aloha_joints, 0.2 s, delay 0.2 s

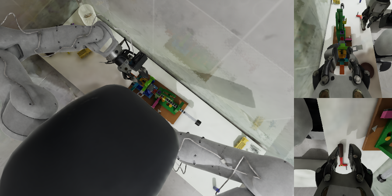R joints -152 70 136 -136 -3 17 44, 190 -62 54, 3 15 -99, 100 8 4, 29. L joints 53 -20 -38 -111 39 -49 -10, 323 129 142, 4 -87 -50, -100 -6 2, 23. Camera 156 -38 994, 14 12 -98, 65 -76 0
[0.918, -0.357, -0.672, -1.943, 0.674, -0.848, -0.172, 0.19, -2.648, 1.230, 2.371, -2.366, -0.058, 0.299, 0.773, 0.24]

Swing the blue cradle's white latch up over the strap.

[1.073, 0.181, -0.632, -2.272, 0.668, -0.398, -0.002, 0.18, -2.687, 1.176, 2.478, -2.294, -0.150, 0.262, 0.554, 0.16]
